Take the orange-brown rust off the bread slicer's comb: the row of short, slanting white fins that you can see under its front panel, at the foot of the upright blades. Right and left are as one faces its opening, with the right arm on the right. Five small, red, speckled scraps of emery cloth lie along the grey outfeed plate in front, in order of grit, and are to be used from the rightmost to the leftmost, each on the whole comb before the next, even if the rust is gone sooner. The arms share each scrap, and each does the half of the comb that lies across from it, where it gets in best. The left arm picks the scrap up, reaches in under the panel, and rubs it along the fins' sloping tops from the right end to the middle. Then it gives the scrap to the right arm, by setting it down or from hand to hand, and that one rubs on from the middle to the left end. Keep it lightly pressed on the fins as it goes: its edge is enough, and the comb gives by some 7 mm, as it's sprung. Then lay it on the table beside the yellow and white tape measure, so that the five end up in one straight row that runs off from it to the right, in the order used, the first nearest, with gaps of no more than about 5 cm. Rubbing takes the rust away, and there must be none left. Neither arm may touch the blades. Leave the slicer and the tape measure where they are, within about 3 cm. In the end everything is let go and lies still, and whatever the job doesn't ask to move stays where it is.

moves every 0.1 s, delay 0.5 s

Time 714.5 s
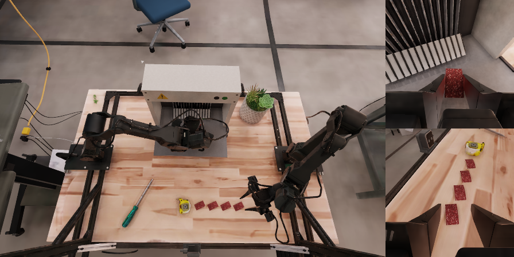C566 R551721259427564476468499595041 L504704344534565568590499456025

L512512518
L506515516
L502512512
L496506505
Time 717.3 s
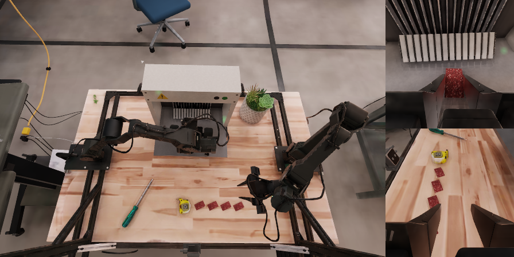C566 R545713272423564503503499600041 L498709346506566575600498494025

R490496526500519500500 L500502500500500500519
R490498527500520500500 L500490498500500500516
R490497527500520500500 L499479495
R489497527499520500500 L488476490500505500500
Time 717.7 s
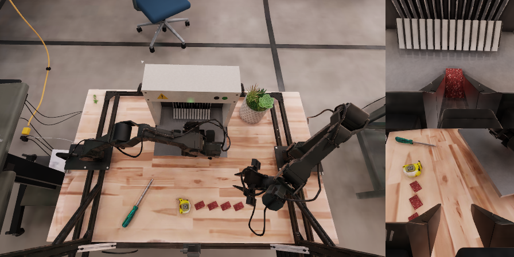C566 R540709283427564523530500595041 L499713345502566575600498499025

R489498526499520500500 L477480486500509500500
R493499515500512500500 L484490490500507500500
R494499513500510500500 L481496491501508500500
R492499517500512500500 L472499489501511500500
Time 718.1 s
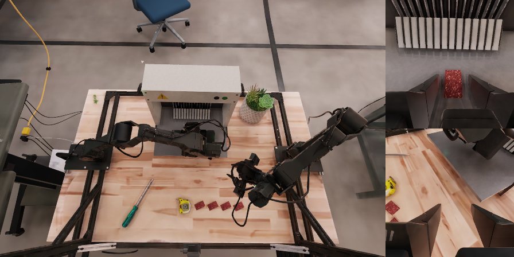C566 R535707293436564542555499584041 L499712344502566575600498500042

R491498518500512500500 L473498488500512500500
R490498518500513501500 L473498488500512500500
R488499520500514500500 L469498487500513500500
R489499519500513500500 L472499488500511500500
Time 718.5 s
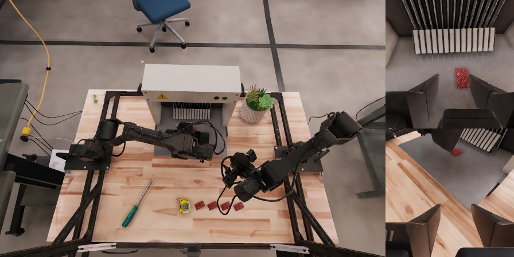C566 R532707302447565555572500569041 L493705340508566574600498491042

R487500519500513500500 L472498489500511500500
R484500521500514500500 L469498487500513500500
R485499520500513500500 L472499488500512500500
R482500521500512500500 L472499488500512500500
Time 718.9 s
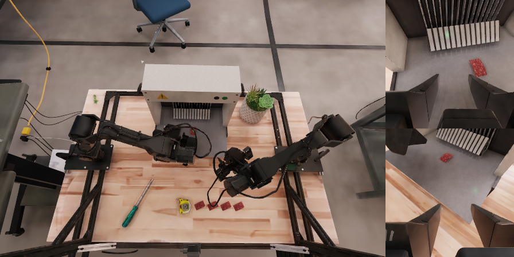C566 R527706310458565564583499556041 L481704336520566572597498474042

R477501524500513500500 L469498487500513500500
R479501523499513501500 L472498488500512500500
R478502521499512501500 L474499489500511500500
R476502522500511500500 L473498488500511500500
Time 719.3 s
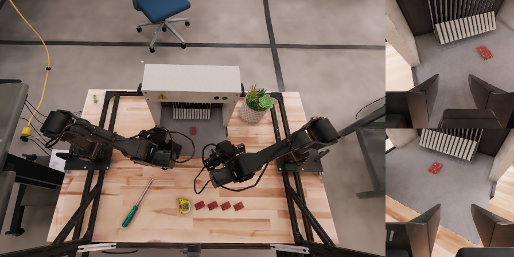C566 R522707318471564571592500538041 L469703331533566568591499458042

R475502521500511500500 L473499488500511500500
R484502514500507500500 L482499493500507501500
R487501511500506500500 L493500498
R487501510500505500500
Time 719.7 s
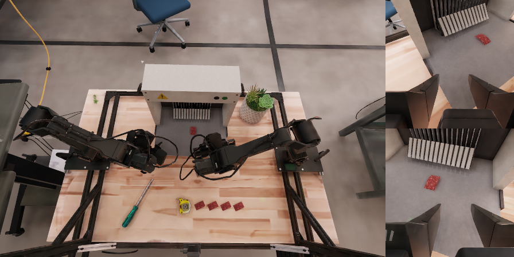C566 R515707327482564574597500524041 L458702326542566562583499445042

R487500511500505500500
R491501509500505500500
R492501507500503500500
R493500505500503500500
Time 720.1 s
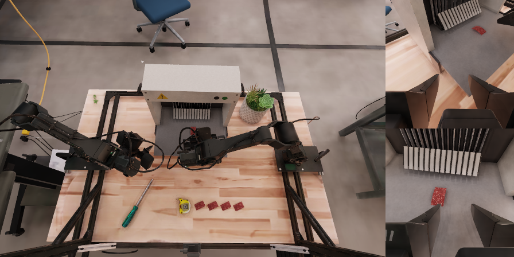C566 R506708334493565576600500510041 L449701323550566556575498434042

R495500505
R495500504500502500500
R497501503
R497501503500502500500
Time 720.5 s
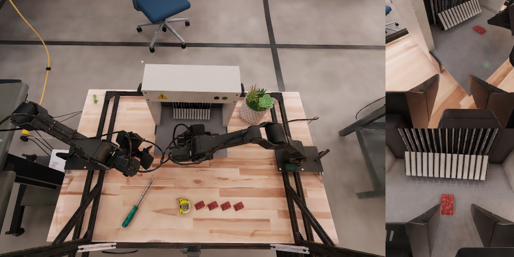C566 R501709339498565576600500503041 L449701323550567555575499434042

R496501503
R496500504
R499500502
hold
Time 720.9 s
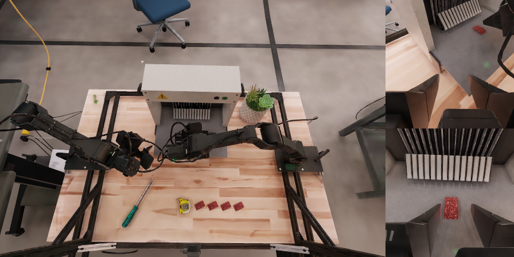C566 R499709340500564576600500500041 L449701323550567555575498434042

hold
hold
hold
R499511504500501500500
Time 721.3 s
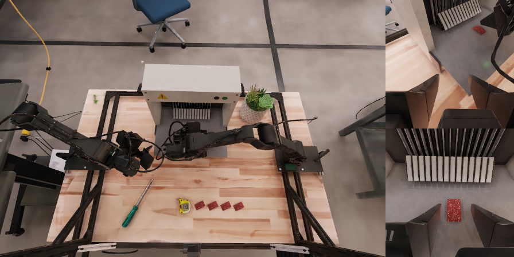C566 R498709342501564576600500498041 L449701323550567555575498434042

R499521508
R499521509
R500516506
R499511502
R499509500
R500505500500501500460
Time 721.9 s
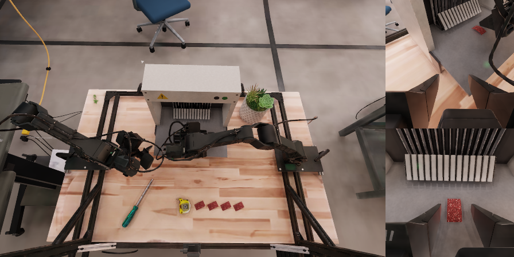C566 R497712342502564576600500498041 L449701323550567555575498434042

R501502500500501499460
R500502500499500500471
R500502500500500500476
R500501500500500500476
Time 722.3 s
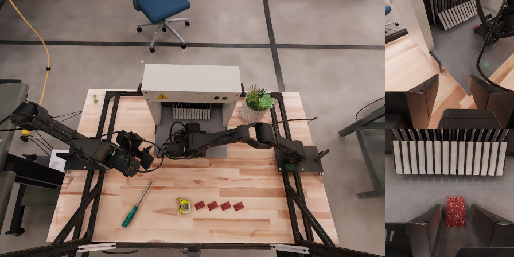C566 R497718344502564576600500497042 L449701323550567555575498434042

R500501500500500500476
R501489502500498499490
R501476504500496499490
R499474511501490500490
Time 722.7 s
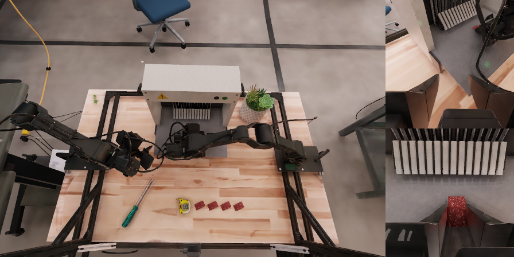C566 R497718345502564577600500497025 L449701323550567555575498434042

R496476518503484501490
R495483521504481500490
R496483520504481500490
R498490512502489501490
